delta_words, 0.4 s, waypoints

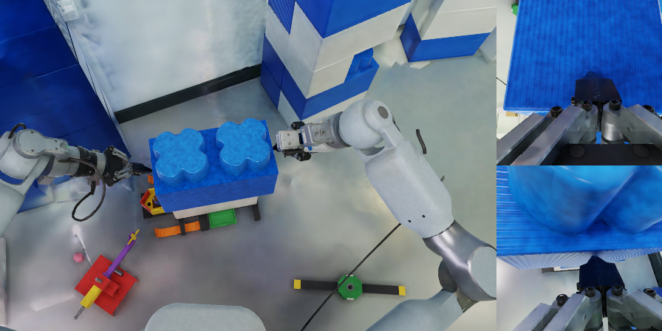R 85 998 477, -54 82 21, -17 -35 92, 0. L -221 1001 414, 73 66 16, -22 1 98, 0. Camera 1570, 2 92 40, 100 -2 0

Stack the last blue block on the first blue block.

R left 25 up 12 away 51 ccw 1 L left 8 up 14 away 55 cw 1 tipright 1
